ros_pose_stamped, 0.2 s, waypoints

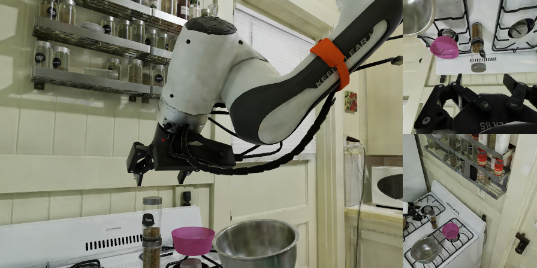R 583 274 224, 70 -13 -70, 18 98 0, 86. Camera 61 538 278, 81 -58 9, -58 -81 1
pose: {position: {x: 0.5832, y: 0.2738, z: 0.2239}, orientation: {x: 0.085, y: 0.918, z: -0.036, w: 0.386}}
gripper: {position: 0.0864}

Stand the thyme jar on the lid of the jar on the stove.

pose: {position: {x: 0.5798, y: 0.2747, z: 0.2258}, orientation: {x: 0.087, y: 0.916, z: -0.036, w: 0.389}}
gripper: {position: 0.0869}
